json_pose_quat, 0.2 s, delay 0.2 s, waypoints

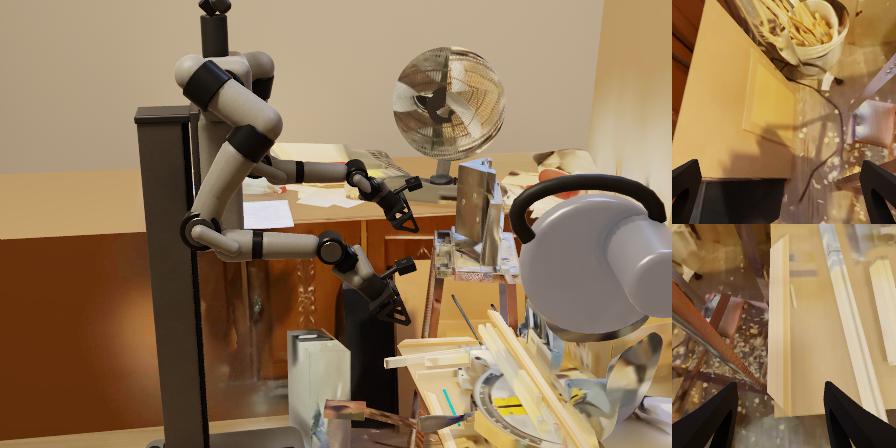R 423 -247 80, 69 -5 -72, -7 -100 0, 49. L 581 275 116, 72 11 -68, -4 -98 -20, 89. Base. Camera -6 -1808 894, 16 93 -34, 99 -17 0
{"right": {"position": [0.423, -0.247, 0.080], "rotation": [0.013, 0.926, -0.031, 0.375], "gripper": 0.049}, "left": {"position": [0.581, 0.275, 0.116], "rotation": [0.083, -0.915, 0.057, -0.390], "gripper": 0.089}, "base": [0.000, 0.000, 0.000]}

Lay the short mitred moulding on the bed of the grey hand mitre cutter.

{"right": {"position": [0.431, -0.247, 0.059], "rotation": [0.013, 0.924, -0.034, 0.380]}, "left": {"position": [0.581, 0.274, 0.117]}}
